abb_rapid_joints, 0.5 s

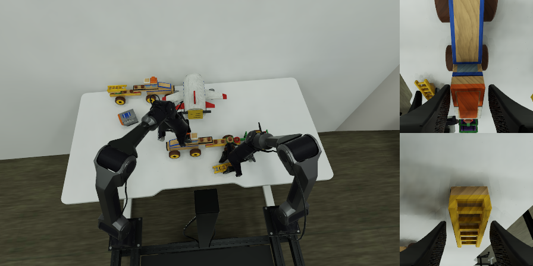R joints 19 108 -44 52 40 55, 237 -110 24, -10 49 -86, -98 -19 1, 49. L joints -30 112 -90 -17 62 -114, 343 41 133, 1 -34 -94, 100 2 0, 43. Camera -145 19 1007, 50 -3 -87, -7 -100 -1
T_ROB_R: MoveAbsJ [18.9,107.9,-44.2,52.4,40.0,54.7], vmax, fine, tool0;
T_ROB_R: g_MoveTo 48.8;
T_ROB_L: MoveAbsJ [-30.3,112.3,-89.9,-17.1,61.8,-114.2], vmax, fine, tool0;
T_ROB_L: g_MoveTo 42.6;

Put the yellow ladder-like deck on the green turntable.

T_ROB_R: MoveAbsJ [18.8,108.0,-43.3,53.2,38.9,53.3], vmax, fine, tool0;
T_ROB_R: g_MoveTo 6.3;
T_ROB_L: g_MoveTo 43.5;
